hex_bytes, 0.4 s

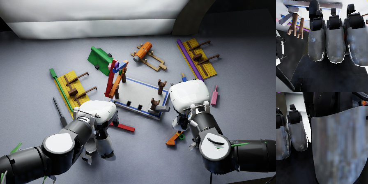R 112 645 206, -30 95 3, -3 2 -100, 23, tips 23 98 80, 27 52 86, 23 74 8, 40 72 -2, 58 70 -13. L -72 664 141, 65 72 -25, 1 31 95, 90, tips 31 -132 70, 34 -18 82, 15 -76 6, 30 -74 -6, 46 -72 -18. Camera 744, 0 92 40, 100 0 0

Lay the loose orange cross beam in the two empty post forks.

8118B97FB839A97569B1480080080080080080080080080080080080080080080080080080080080080004F800800800800800800800800800800800800800800800
